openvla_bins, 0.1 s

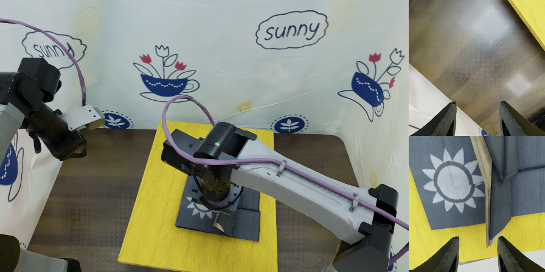R 25 150 617, 2 51 86, 94 28 -19, 32. L -307 29 649, 8 43 90, 67 64 -36, 36. Camera 807, 0 -60 -80

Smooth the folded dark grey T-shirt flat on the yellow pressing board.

128 128 128 128 128 128 88 128 128 128 128 128 128 103
